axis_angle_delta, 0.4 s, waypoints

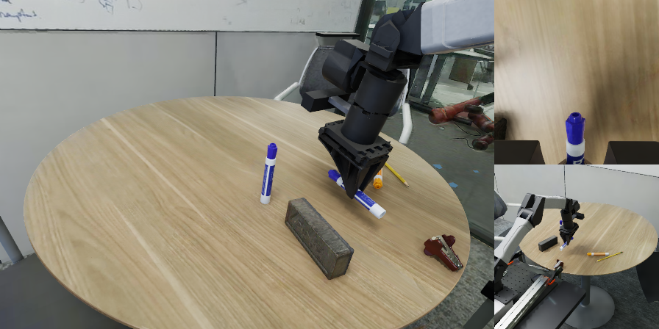R 501 4 55, 18 -1 -98, 1 -100 1, 15. Camera 268 403 334, 71 -50 -51, -53 -84 8

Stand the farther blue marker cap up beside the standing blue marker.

position: 10.2 3.0 6.0; rotation: -0.48 -0.88 -0.06 28.6; gripper: 0.0
